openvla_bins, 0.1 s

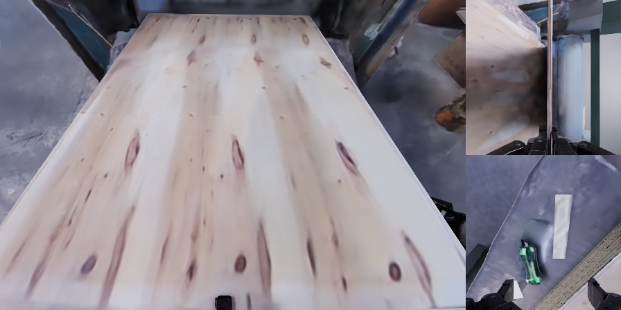R 531 169 668, -24 -9 97, -87 46 -18, 87. L -12 227 310, -1 -75 66, 2 -66 -75, 6. Camera 866, 1 -34 -94

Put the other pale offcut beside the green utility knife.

128 128 128 128 128 128 255 126 139 142 132 128 128 0
